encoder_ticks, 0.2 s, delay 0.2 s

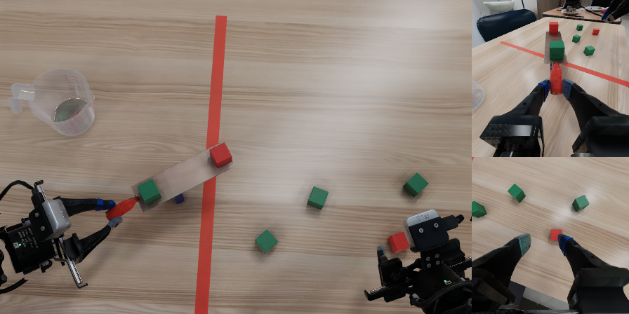R joints -23 59 -19 81 45 13 -3, 223 -285 70, 59 24 -77, 38 -93 0, 44. L joints -12 -41 60 45 -12 -24 -56, 242 127 67, 50 -82 -28, -86 -52 -3, 19. Camera 56 -65 908, 32 2 -95, 7 -100 0
1785,2723,1831,2974,2562,2197,2017,44,1907,1582,2736,2558,1906,1776,1414,19

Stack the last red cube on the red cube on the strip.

1839,2703,1815,2906,2552,2230,1996,45,1907,1582,2736,2558,1906,1776,1414,0
